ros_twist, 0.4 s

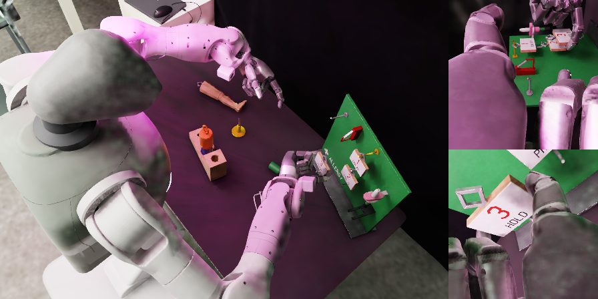R 554 -314 178, 93 -37 -7, -37 -93 1, 62, tips -56 -61 202, -54 -138 201, -26 -78 97, -6 -81 91, 13 -87 80. L 530 -76 264, -56 -81 -18, 63 -27 -73, 84, tips -61 52 195, -65 152 194, -28 80 95, -8 83 91, 11 89 81. Camera -20 -527 1156, 33 39 -86, 77 -64 0

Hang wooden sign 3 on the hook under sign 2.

right_twist: {linear: {x: 0.003, y: -0.083, z: -0.104}, angular: {x: 0.02, y: 0.04, z: 0.02}}
right_gripper: {position: 0.020}
right_thumb: {thumb_x: 0.000, thumb_y: 0.000, thumb_z: 0.000}
right_index: {index_x: 0.000, index_y: 0.000, index_z: 0.000}
right_middle: {middle_x: 0.000, middle_y: 0.000, middle_z: 0.000}
right_ring: {ring_x: 0.000, ring_y: 0.000, ring_z: 0.000}
right_little: {little_x: 0.000, little_y: 0.000, little_z: 0.000}
left_twist: {linear: {x: 0.000, y: 0.000, z: 0.000}, angular: {x: 0.00, y: 0.00, z: 0.00}}
left_gripper: {position: 0.086}
left_thumb: {thumb_x: 0.000, thumb_y: 0.000, thumb_z: 0.000}
left_index: {index_x: 0.000, index_y: 0.000, index_z: 0.000}
left_middle: {middle_x: 0.000, middle_y: 0.000, middle_z: 0.000}
left_ring: {ring_x: 0.000, ring_y: 0.000, ring_z: 0.000}
left_little: {little_x: 0.000, little_y: 0.000, little_z: 0.000}
